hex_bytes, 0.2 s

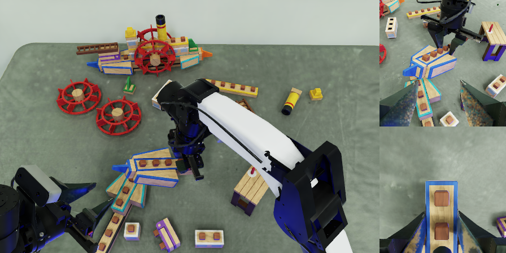R -19 639 346, -16 99 -6, 30 -1 -95, 31. L -158 498 207, 56 52 65, 77 -4 -63, 45. Camera 708, 0 81 58, 100 0 0

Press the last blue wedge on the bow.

86D8247C283B93B69CFFF7BF8217EB7FD84786B78D
